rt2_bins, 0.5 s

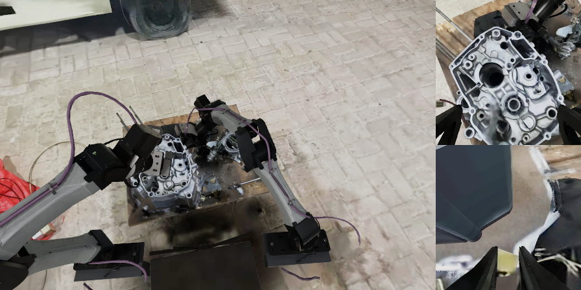R 411 67 14, -27 73 -63, 95 32 -4, 20. L 240 131 232, 56 -15 -82, -27 -96 0, 90. Camera -118 -36 872, 52 -4 -85, -7 -100 0

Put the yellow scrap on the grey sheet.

0 131 126 155 117 132 118 205 128 128 128 128 128 128 1
